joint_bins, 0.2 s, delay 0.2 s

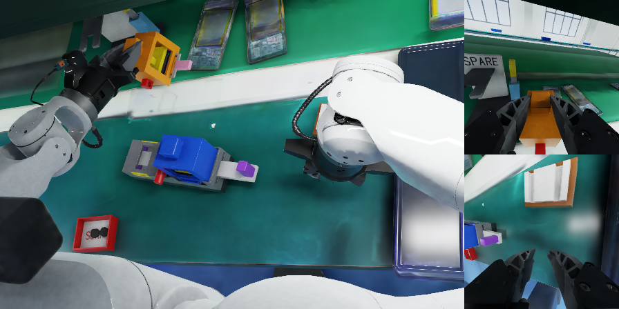R joints -52 -31 26 -124 147 27 -61, 278 -70 59, 2 43 -90, -8 -90 -43, 27. L joints 99 -22 -74 -108 -72 2 13, 508 318 132, 92 -17 -36, -13 -98 13, 30. Camera 19 -339 817, 32 48 -82, 17 -88 -45

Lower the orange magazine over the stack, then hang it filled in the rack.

128 128 128 128 128 128 128 87 156 135 103 123 122 125 148 0
